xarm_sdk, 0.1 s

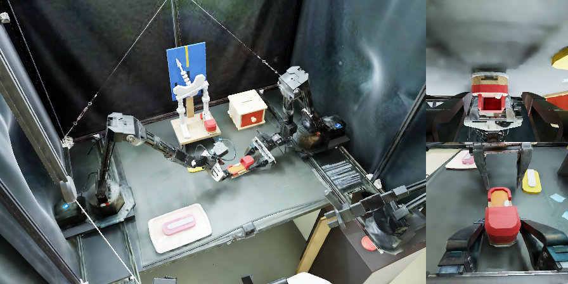R -31 -136 33, -9 93 -34, 100 9 -1, 50. L -31 -39 42, 8 -78 -63, 99 11 -1, 62. Camera -826 349 1153, 63 -26 -73, -38 -92 0
right.set_servo_cartesian([-30.5, -135.6, 33.3, -177.8, -69.9, 93.1])
right.set_gripper_position(683)
left.set_servo_cartesian([-31.0, -39.1, 41.8, -179.2, 51.2, 97.0])
left.set_gripper_position(843)

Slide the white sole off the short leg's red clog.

right.set_gripper_position(414)
left.set_servo_cartesian([-35.0, -43.3, 44.7, -179.5, 51.8, 96.1])
left.set_gripper_position(850)
